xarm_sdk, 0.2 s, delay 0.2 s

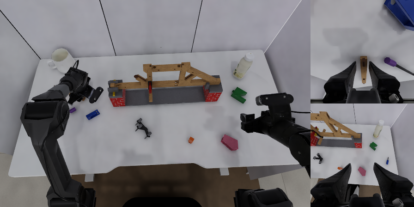R 237 -272 258, 62 10 -78, 13 -99 -1, 60. L 435 393 22, 14 31 -94, -91 41 0, 34. Camera -5 23 834, 44 2 -90, 1 -100 -2
right.set_servo_cartesian([236.7, -271.8, 257.6, -179.0, -39.1, 7.2])
right.set_gripper_position(510)
left.set_servo_cartesian([434.7, 393.0, 22.4, -180.0, 19.9, -114.5])
left.set_gripper_position(290)

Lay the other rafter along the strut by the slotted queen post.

right.set_servo_cartesian([236.8, -271.8, 257.9, -179.1, -39.2, 7.2])
right.set_gripper_position(513)
left.set_servo_cartesian([435.4, 397.2, 21.0, -179.7, 20.0, -113.6])
left.set_gripper_position(292)
